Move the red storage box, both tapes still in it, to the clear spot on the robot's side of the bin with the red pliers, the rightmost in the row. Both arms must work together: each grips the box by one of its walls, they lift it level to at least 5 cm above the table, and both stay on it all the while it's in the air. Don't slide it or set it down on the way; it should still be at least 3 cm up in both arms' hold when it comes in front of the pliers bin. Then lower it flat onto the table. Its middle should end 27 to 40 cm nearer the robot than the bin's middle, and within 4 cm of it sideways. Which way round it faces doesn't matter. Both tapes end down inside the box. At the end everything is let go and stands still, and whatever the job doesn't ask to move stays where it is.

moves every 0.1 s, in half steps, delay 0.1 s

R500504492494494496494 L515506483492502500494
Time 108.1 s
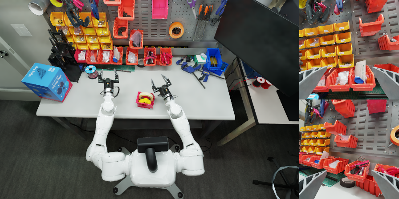C561 R517754446456478587590490543082e578784308 L425742455494479598599513509081e416774305

R503508482491486489494 L530512464484502499494
R508512468485476481481 L558516433470504498483
R510520460477470473484 L579524412460508498486
R514514459477468471476 L589516405460510498478
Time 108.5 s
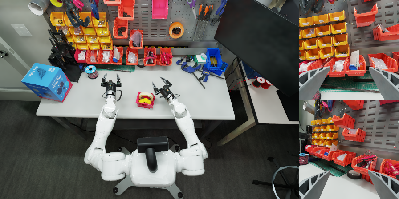C561 R516760439440496580580487559062e587780309 L435748443497502600599513503063e416776301

R512508461477466471484 L585520406458508498485
R510514462475466471476 L585518412458508496478
R512514467477466471484 L584516416460508496485
R508518468475466471478 L582514422460508494480e457446556
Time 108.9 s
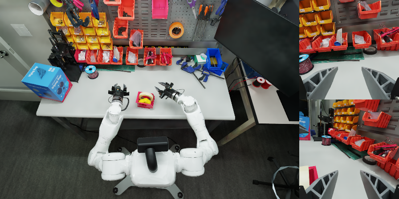C561 R517764430423524560558485580032e598769316 L452755425503533594599508494036e417776302

R507516472475466471486 L580528418454508502487e446424571
R505516474475466471492 L589538411448510503493e459414586
R507516478475466471500 L595544405442512503500e419336596
R503512482479470475500 L585544408444510505500e417308592
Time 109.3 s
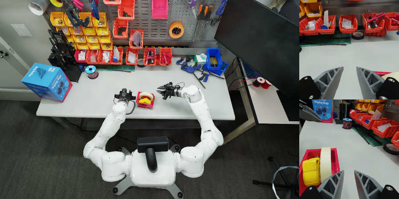C561 R517769422419549531532493594018e601756327 L468760414511555583599501486023e411763313

R501508486483476479500 L554544417445506509500e438310577
R497506490487482485500 L521532447461500510500e469364550
R498504496491488489500 L505506484486498507500
R498502500496494494500 L506504494494500502500
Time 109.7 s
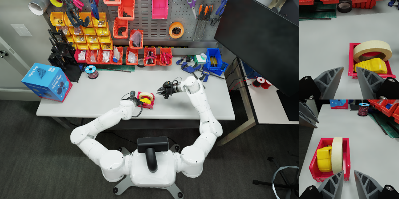C561 R517771419422561514518500598018e599747336 L476767402511576564599500483023e403740324

Le500486504
Le498488502
hold
hold
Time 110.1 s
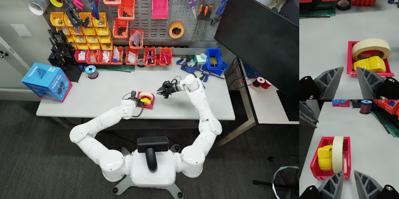C561 R517771420423562514518500598018e598746338 L477767402511576564598500483023e403737324

hold
R498512500 L500510504
R498524500 L500522506
R492542502 L501536510498502502500e492488494
R488552503 L503546512e490484493
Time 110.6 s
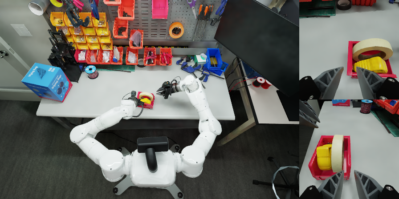C561 R517775420423562514517499598018e597747338 L478771403512576563598499482023e403738324

R480544501 L497538518
R476532501e496504502 L501532518
R472526503e494500504 L505530520
R474526505 L507532520e502494504
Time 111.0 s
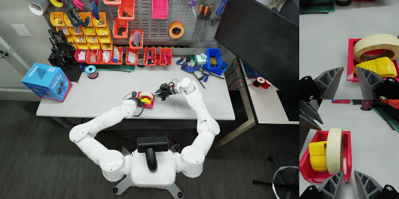C561 R512782421423562514518500598018e595749338 L478777407511576564598500482023e403737325

R474522503 L507532518e502490506
R474520501 L505524520
R482518499 L507518514
R486514499 L508514508
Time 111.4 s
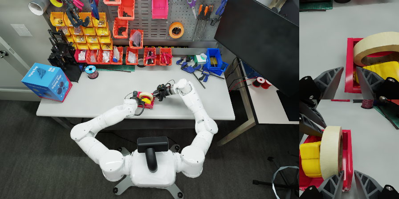C561 R507786421423562514517500598018e593750339 L479782411511577563598501482023e404737326

R494510500500502500482 L504510504500502500477
R498506498500502500483 L504504500500502500477
R500502498498500502494 L502502498500500500490
hold
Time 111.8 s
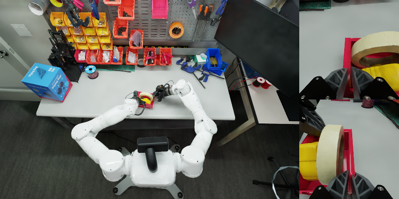C561 R506786421422561514518500598003e592751339 L479783412512577563598500481002e404737326

hold
hold
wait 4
R502490500 L500490500
R502480500 L500480500
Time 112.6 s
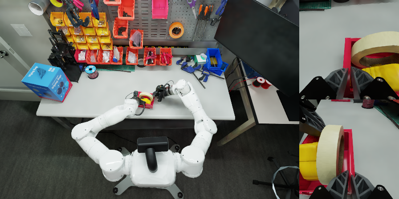C561 R506787421422561513518501598003e592750339 L480783411512577563598500482002e404737327

R504456504 L502456504
R508434508 L506434508
R515424513506502500499 L513424515504502498499e505454518
R521424513504504500499 L517424517e507446520
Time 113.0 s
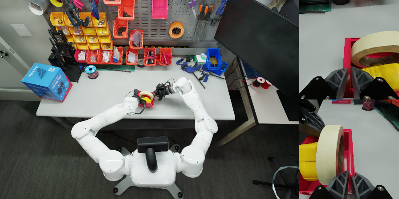C561 R507778421422562513518502598003e593747340 L481774411512578562598500481002e406733329

R527436513504504500499 L523436517504504500499
R531448516504504500499 L527446519
R520470509 L517468513
R508484506 L506482508e500482502
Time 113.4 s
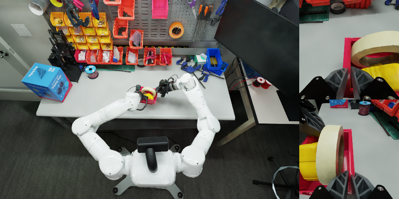C561 R512769422423562515520501598003e595744340 L485766413513577562598501479002e408726333

R502492504 L500490504e496486498
R500492502 L498490504
R500492502 L498490504
R500492504 L498492504
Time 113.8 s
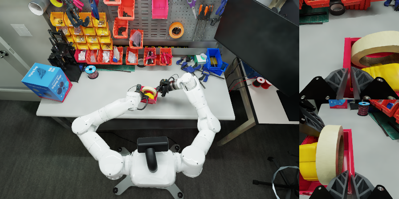C561 R512769422423562515520501598002e595743340 L486765413513577562598501479002e408725333

R500494504 L498492504
R500496502 L498494504
L500496502
hold
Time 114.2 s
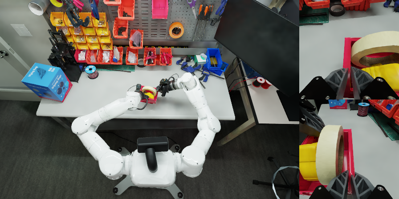C561 R512768423423562516520501598002e596743340 L486765413513577563598500479002e409725334

hold
R516498505500502500499 L514498509500502500499
R532498510500504500499 L529496514500504500499
R561496515500508500499 L557494523500508500499
R579496520500512500499 L575496530500510500499e548474539
R597498525500514500499 L592498537500512500499e562472543
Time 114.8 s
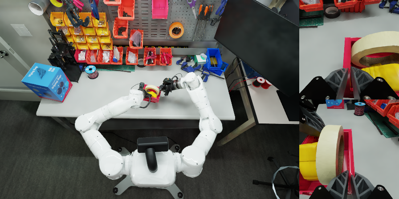C561 R523767425424562520525500597003e599741338 L496764418517577562597500474002e416724339

R607502528500514500499 L600498541500514500499
R613510528500514500499e531476480 L606508542500514500499
R611518528500514500499e527476483 L606516542500514500499
R581546518498512498499 L579544528500510500499
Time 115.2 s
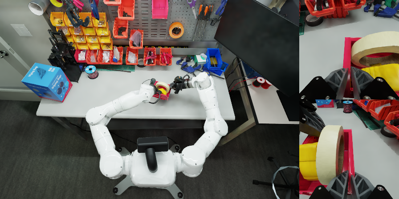C561 R544768431426561528534499594003e604739335 L516765426523576560594500465002e429722346

R552568511498508498499 L547566516500506500499
R522578501 L520574505
R508572496 L508568498
R502556498 L500552498
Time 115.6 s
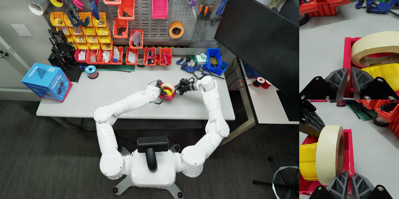C561 R551780433427561530537499593003e605741333 L522777429525576560593500462002e435727348

R500544496 L500540498
R500528498 L500526500
R500522498 L500520498
R500516500 L500512500
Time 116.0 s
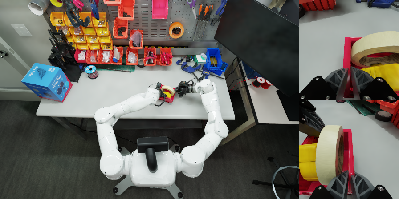C561 R551785433427561530537499593003e605743332 L522782428525576560593500462002e435729348

R500512498 L500508500
R500508498e502490502 L500504500
R500508498e502490502 L500504498
R502508498 L500504498
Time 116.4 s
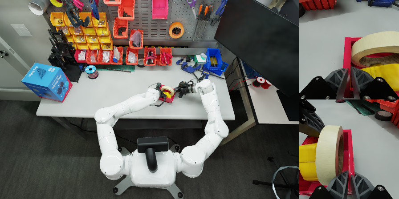C561 R550786433427561530538500593002e605742332 L522783429524576560593500462002e435730348

R502508498 L500504498
R500508498 L500504498
R500506498
R500506498
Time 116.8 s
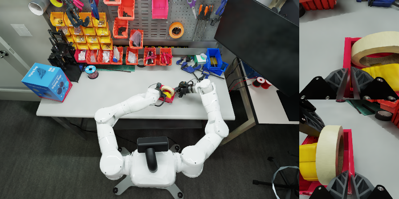C561 R551786433427561530537499593002e605742332 L522783429524576560593500462002e435730348

R500506498
R500506498
R500506498498500500516 L500502498498500500521
R500506498498500500516 L500502498498500500521
R498500498500498502511 L500502500500500500514
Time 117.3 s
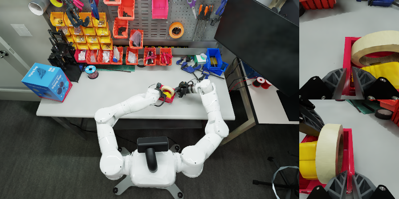C561 R551788433428562530538500593016e605742332 L522783428524577560593500462020e435730348

R494496500
R496496500
R496496500
R498496500
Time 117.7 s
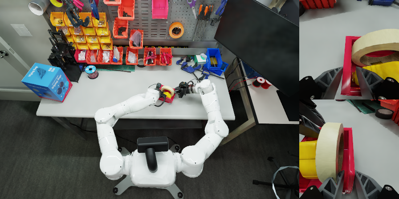C561 R551787433427562529537500593017e605742332 L522784428524577560593500462022e435730348

R508488496 L498486492
R520480491 L495476484
R537466490 L489456475
R543456488 L486444469
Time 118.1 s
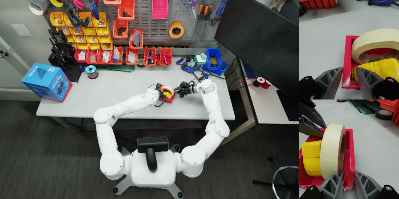C561 R554784431427562529537500593017e607740332 L521780425524577559593500463022e433728348

R542446494500502500513 L483434475502500500513
R540442500500502500513 L481432481502502500513
R531446512502502500519 L480438493502502500519
R525452517502502500513 L478446501502500500513
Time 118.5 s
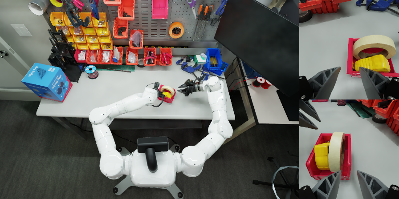C561 R562774430427561529537500593034e608736331 L517768421524577559592500462039e429724346

R511472511500500500508e497474512 L488468501502500500507
R504490506e500484504 L496486502
R506502502
R504502500
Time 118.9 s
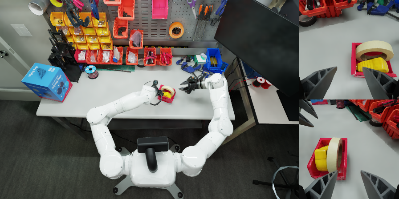C561 R563770432426561529537501593042e608733333 L515765421524577559593500462046e428721346

hold
hold
hold
hold
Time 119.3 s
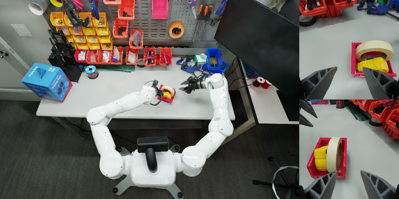C561 R563770432426561529537501593042e608733333 L515765421524577559592500462046e428721346

hold
hold
hold
hold
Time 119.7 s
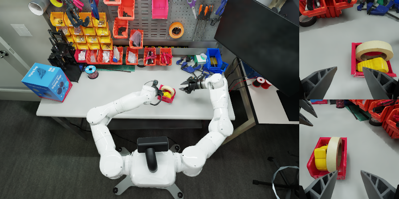C561 R563770432427561529537501593042e608733333 L515764421524577559592500462046e427721346

hold
hold
hold
hold
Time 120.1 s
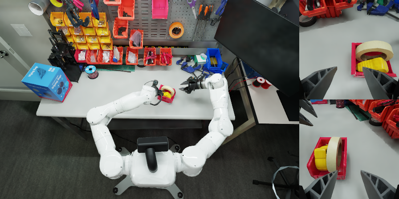C561 R563770432427561529537501593042e608733333 L515764421524577559592500462046e427721346

done
